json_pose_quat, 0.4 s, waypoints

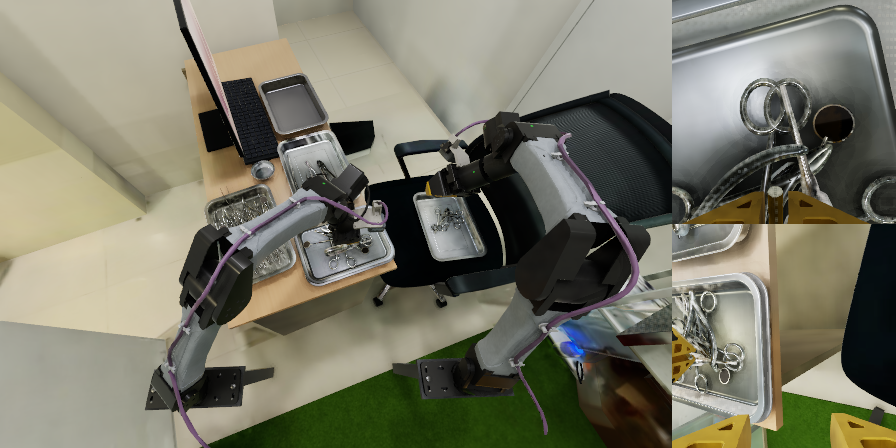R 419 -272 166, 16 55 -82, 25 -82 -51, 29. L 350 -72 60, 1 -37 -93, -100 -5 1, 5. Camera 48 -9 736, 45 -2 -89, -3 -100 0
{"right": {"position": [0.419, -0.272, 0.166], "rotation": [0.279, -0.948, -0.098, -0.113], "gripper": 0.029}, "left": {"position": [0.350, -0.072, 0.060], "rotation": [0.134, 0.711, -0.677, 0.131], "gripper": 0.005}}

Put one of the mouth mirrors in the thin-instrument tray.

{"right": {"position": [0.420, -0.272, 0.166], "rotation": [0.277, -0.950, -0.098, -0.108], "gripper": 0.028}, "left": {"position": [0.350, -0.072, 0.066], "rotation": [0.135, 0.712, -0.677, 0.129], "gripper": 0.000}}
